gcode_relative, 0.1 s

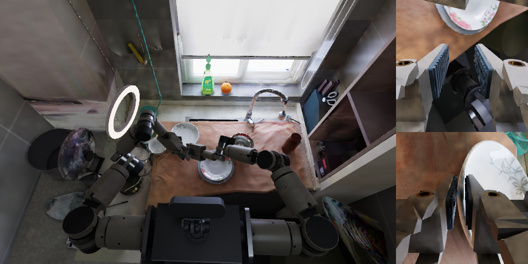R 496 104 37, 46 64 -62, 80 0 60, 7. L 350 73 234, -17 -43 -88, -31 -83 47, 25. Camera -86 -21 1238, 50 3 -87, 3 -100 -2

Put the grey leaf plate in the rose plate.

T1 G91 G1 X0.4 Y-0.2 Z6.2 A0.0 B0.0 C0.0 S0.0
T2 G91 G1 X0.0 Y0.0 Z0.0 A0.0 B0.0 C0.0 S26.2
